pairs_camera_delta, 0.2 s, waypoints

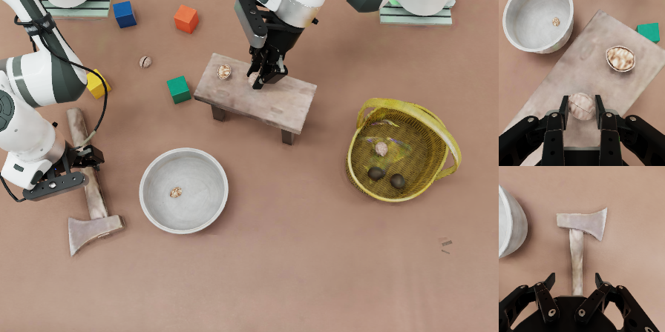R -409 18 993, 1 31 95, -95 30 -9, 88. L 14 -195 918, -37 56 74, -32 -83 46, 35. Camera 1033, -1 -31 -95

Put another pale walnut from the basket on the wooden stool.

R: position x=+0 y=+0 z=+0 | L: position x=+0 y=-3 z=-2 rotation rx=+0.3 ry=-0.2 rz=+0.2 grip=-35
